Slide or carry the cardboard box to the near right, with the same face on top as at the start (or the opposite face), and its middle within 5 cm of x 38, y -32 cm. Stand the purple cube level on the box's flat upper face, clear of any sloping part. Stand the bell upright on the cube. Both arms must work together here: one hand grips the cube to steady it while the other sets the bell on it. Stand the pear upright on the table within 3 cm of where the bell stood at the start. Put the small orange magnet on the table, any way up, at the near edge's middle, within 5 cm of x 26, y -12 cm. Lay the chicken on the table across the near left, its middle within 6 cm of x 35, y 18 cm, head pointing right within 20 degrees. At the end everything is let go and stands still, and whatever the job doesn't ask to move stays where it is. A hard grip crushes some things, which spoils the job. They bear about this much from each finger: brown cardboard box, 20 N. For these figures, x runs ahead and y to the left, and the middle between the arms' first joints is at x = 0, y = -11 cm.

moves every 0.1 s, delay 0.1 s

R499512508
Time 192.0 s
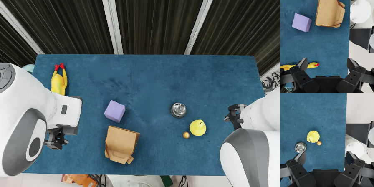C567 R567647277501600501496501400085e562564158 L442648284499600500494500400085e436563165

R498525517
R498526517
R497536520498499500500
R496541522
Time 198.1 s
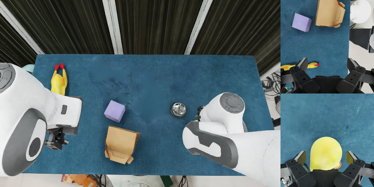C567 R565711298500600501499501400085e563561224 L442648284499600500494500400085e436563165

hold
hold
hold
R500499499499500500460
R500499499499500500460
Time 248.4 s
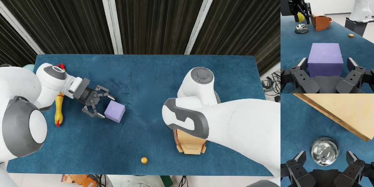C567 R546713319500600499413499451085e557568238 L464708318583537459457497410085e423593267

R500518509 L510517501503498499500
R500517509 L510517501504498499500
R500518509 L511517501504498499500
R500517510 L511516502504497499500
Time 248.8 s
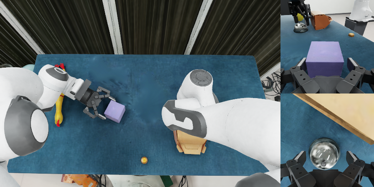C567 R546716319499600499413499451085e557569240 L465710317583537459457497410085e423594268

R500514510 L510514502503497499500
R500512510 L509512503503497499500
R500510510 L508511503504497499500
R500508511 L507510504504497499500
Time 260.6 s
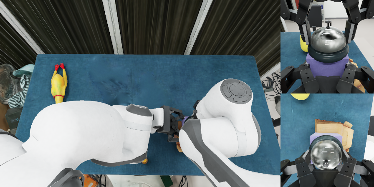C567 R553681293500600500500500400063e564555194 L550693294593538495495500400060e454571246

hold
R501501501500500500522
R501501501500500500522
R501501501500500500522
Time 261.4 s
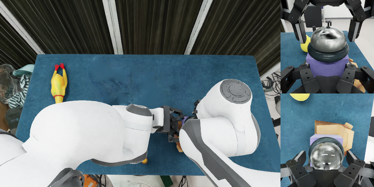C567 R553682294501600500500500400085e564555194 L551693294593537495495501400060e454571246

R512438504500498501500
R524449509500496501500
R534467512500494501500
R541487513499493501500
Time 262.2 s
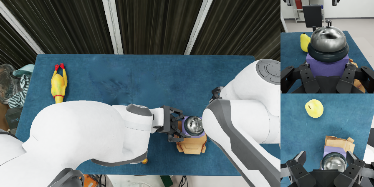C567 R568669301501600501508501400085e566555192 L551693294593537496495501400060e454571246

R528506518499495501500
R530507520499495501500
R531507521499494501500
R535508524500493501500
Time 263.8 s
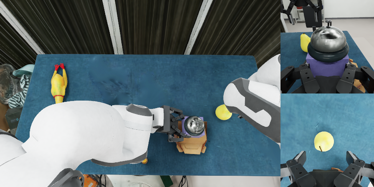C567 R597687314502600499525498403085e568560220 L551693294593537496495501400060e454571246

R499505507501501503500
R499505507501501503500
R498503507501501502500
R497500506
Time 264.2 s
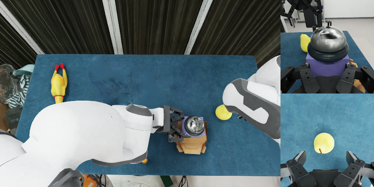C567 R598690314502600499526498403085e568560222 L551693294593537496495501400060e454571246

R496498506502501502500
R496496505502501503500
R496495505501501503500
R496495504501501503500
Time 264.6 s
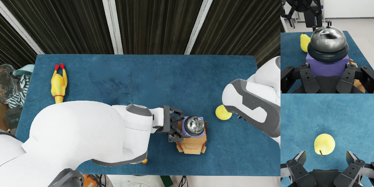C567 R598691315502600499526499403085e568561223 L550693294593537496495501400060e454571246

R496496503
R497497502
R498498500
R498498499
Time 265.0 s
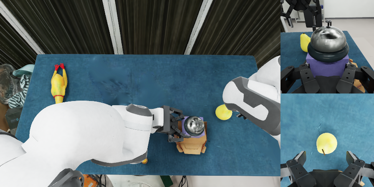C567 R598690316500600500525500403085e568561223 L550693294593538496495501400060e454571245

R498499498
R498499498
R498499498
R498499499
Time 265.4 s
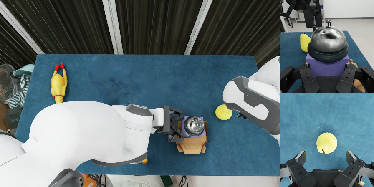C567 R598690316500600500525500403085e568561223 L550693294593538495495500400060e454571245

hold
hold
hold
hold
R500504499 L500500500500500500525
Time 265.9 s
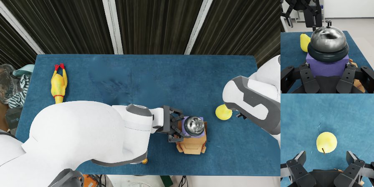C567 R597690316500600500525500403085e568561223 L550693294593538495495500400060e454571245

R500509499 L500500500500500500525
R500514499 L500500500500500500525
R500519499 L501499500500500500518
R501525500 L491495501500500500509
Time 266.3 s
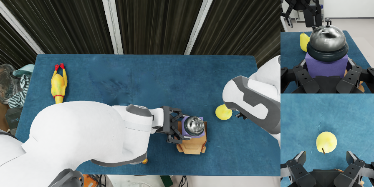C567 R597691316499600499525499403085e568561224 L550693293593538495495500400080e454571245

R501529501 L481490502
R501529502 L467486504
R501528502 L456483504501501501500
R500526502 L452481504
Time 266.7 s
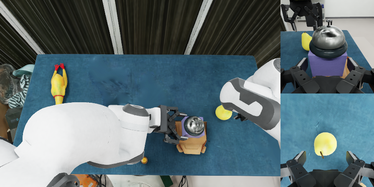C567 R597696315499600498524498403085e568563228 L546692294592539496496500400084e453569243

R500524502 L450483506504503503500
R500523502 L450486507507504505500
R500523501 L451489508509506506500
R500522501 L452491510510507508500
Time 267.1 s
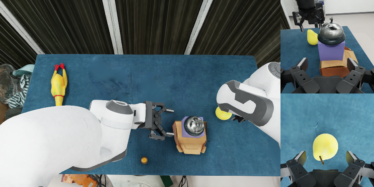C567 R597702316499600498524498403085e568564232 L531688298590543497495505400084e448565237

R501521501 L453494512511508509500
R501521501 L453496514511508509500
R501520501 L453498515512508510500
R501519501 L452499516512509511500
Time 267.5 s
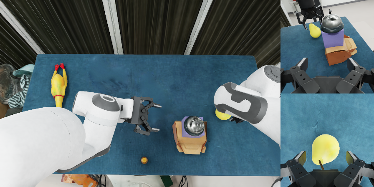C567 R597706316499600498525498403085e568566235 L518686302586551497488514402084e445562232

R502519501 L452501516513509512500
R502515501 L451501518514510512500
R502512501 L451501520514510512500
R502509501 L452501521513511512500
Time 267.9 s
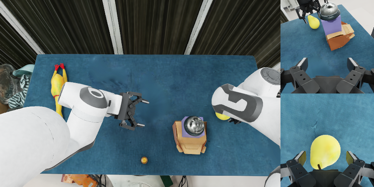C567 R597709315499600498525498403085e568567237 L504686306580561496479522405084e443561229

R502507502 L452501523513511512500
R502506502 L452502524513512512500
R502506500 L452502524513512512500
R501505499 L452502524512512512500
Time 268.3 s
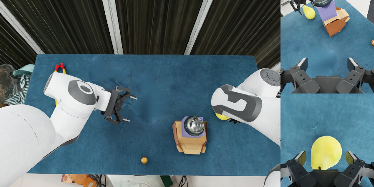C567 R597710316500600499525499403085e568568237 L490686311572570496467529410084e440560227

R500503499 L451502524512513512500
L451502525512513512500
L451502525511513512500
L451503525511514512500
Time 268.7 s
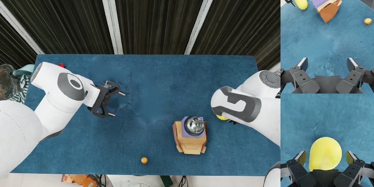C567 R597712316500600500525500403085e568568238 L476685316563578497454533417084e439560227

L451503525510514512500
L451504526510514512500
L450505527509514512500
L450506527509515512500
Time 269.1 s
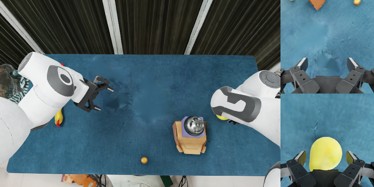C567 R597712316500600500525500403085e568568238 L462684321553585498442534426084e437560228

L449508528508515512500
L449509528507516512500
L449509529507516512500
L449509529506516512500
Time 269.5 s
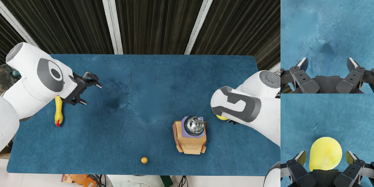C567 R597712316500600500525500403085e568568238 L448683327542591499430532437084e435561229

L449509529506516512500
L448509529505516512500
L448509529505516513500
L447510529505517513500
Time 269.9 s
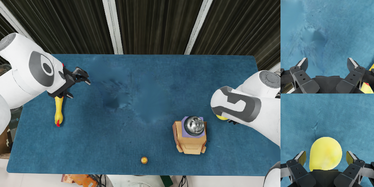C567 R597712316500600500525500403085e568568238 L434683332532595499419526448084e433562232

L448510530504517513500
L447509530504517512500
L447509530503517512500
L446509530503517513500
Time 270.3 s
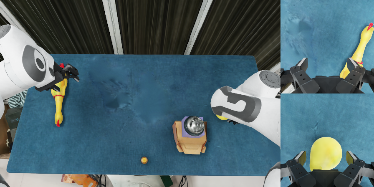C567 R597711316500600500525500403085e568568238 L421683338520598499410518460084e431564236

L446515529502517513500
L449519528501516512500
L454522526501515511500
L463522523501512509500
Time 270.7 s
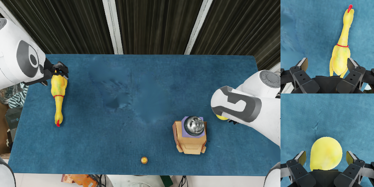C567 R597711316500600500525500403085e568568238 L409684342510600500405509471084e429566240

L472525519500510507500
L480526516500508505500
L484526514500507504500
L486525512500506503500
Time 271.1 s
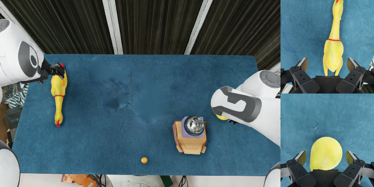C567 R597711316500600500525500403085e568568238 L401689346503600500402503479084e428569245

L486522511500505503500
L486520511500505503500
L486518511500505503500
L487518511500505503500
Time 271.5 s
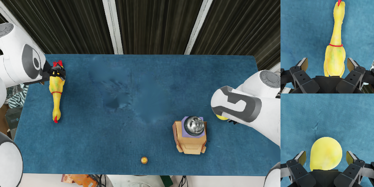C567 R597711316500600500525500403085e568568238 L400693346503600500402503480084e427571247

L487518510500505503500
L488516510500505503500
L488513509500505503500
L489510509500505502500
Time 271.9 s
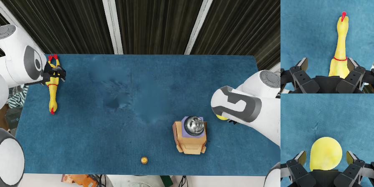C567 R597711316500600500525500403085e568568238 L400695347502600499402502481084e427572249

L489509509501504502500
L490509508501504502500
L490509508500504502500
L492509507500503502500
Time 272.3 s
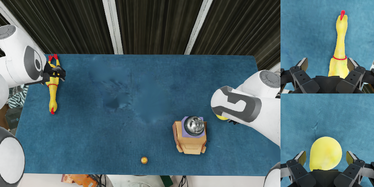C567 R597711316500600500525500403085e568568238 L399696347501600500402501482084e427573249

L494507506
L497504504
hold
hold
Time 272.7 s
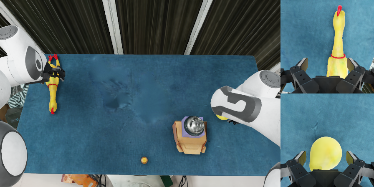C567 R597711316500600500525500403085e568568238 L397698349500600500401500484084e426575252

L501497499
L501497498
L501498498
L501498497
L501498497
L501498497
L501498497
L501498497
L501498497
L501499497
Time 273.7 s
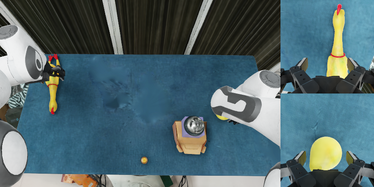C567 R597711316500600500525500403085e568568238 L397698350500600500401500484084e426575252

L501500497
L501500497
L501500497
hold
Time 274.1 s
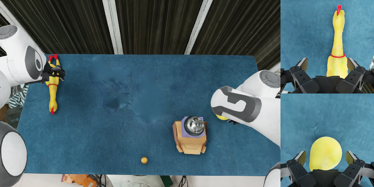C567 R597711316500600500525500403085e568568238 L397698349500600500401500484084e426575251

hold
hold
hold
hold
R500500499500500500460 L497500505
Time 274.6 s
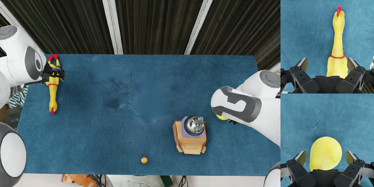C567 R597711316500600500525500403085e568568238 L397698349500600500401500484084e426574251

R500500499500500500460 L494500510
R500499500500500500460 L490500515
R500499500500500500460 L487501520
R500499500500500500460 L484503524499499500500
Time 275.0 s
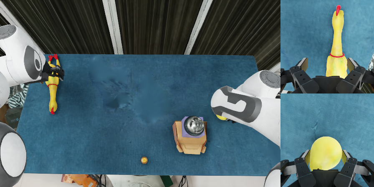C567 R597711316500600500525500403065e568568238 L396697350499600501401500484084e426575251

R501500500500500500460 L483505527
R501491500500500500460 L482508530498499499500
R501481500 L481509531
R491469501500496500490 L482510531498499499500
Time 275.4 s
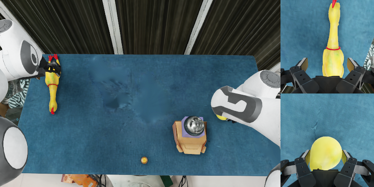C567 R597710316499600500525500403065e568567237 L392696355499600501402499483084e425577254

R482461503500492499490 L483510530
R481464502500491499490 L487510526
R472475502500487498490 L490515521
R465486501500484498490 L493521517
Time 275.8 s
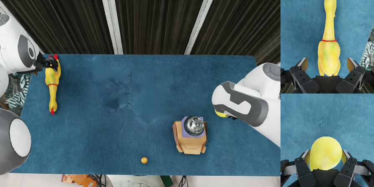C567 R593702317498600500530500405065e567564231 L388697360499600501402499481084e423581258

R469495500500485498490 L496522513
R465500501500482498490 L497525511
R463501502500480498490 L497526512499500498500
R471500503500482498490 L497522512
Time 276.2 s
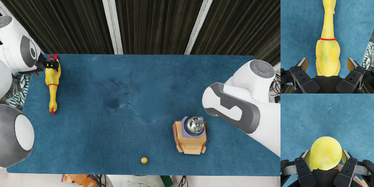C567 R581699317499600500544500410065e565562228 L386701361499600499402498481084e422585261

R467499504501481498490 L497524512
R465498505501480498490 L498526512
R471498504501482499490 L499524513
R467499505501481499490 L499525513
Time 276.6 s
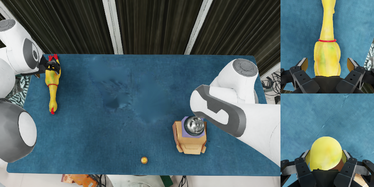C567 R570699318499600499559500419065e562562228 L386706361499600498402498481084e421588263

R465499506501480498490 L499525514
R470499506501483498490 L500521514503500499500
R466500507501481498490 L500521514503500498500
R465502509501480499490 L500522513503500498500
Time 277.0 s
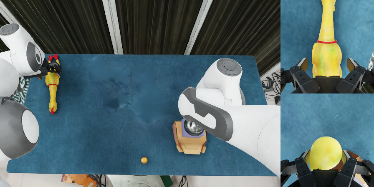C567 R560699318499600499570500429065e560562228 L386711361498600498402498481084e421590265

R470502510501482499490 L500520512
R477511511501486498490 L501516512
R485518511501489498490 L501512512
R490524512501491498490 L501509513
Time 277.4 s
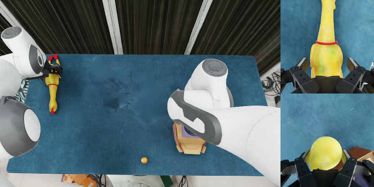C567 R549699318498600499581501442065e558563228 L386715361498600498402498481084e420592266

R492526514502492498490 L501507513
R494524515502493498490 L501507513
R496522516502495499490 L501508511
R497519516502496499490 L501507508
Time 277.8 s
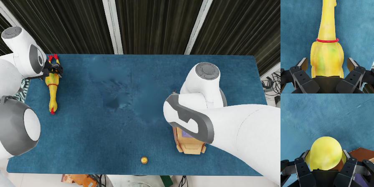C567 R546704317499600498584500446065e557564231 L386715363499600499402499481084e420593266

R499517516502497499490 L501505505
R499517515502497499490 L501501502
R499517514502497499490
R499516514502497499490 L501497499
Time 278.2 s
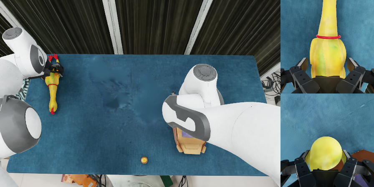C567 R546707318499600498585499447065e556566234 L386717365500600500402500481084e419595268

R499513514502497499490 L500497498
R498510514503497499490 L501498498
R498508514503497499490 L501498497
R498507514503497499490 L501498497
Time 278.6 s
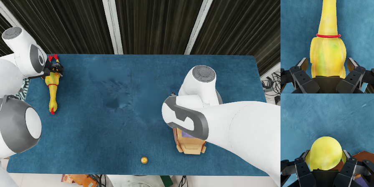C567 R546709318499600498585499447065e556566235 L386717365500600500402500481084e419595268

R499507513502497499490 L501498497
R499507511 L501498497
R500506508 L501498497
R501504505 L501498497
